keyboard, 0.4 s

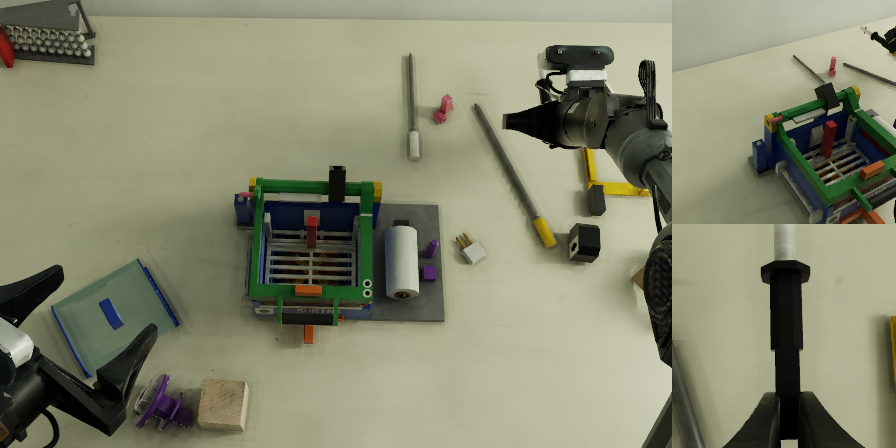R 322 782 516, 1 84 54, 100 0 -1, 10. L -184 579 179, 49 35 80, 86 -2 -51, 99. Camera 849, 3 91 42, 100 -4 0

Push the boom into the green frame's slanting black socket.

R> a52 r26 s16 q4 j1 x10 L> d15 f10 w7 k10 q1 l3 x7
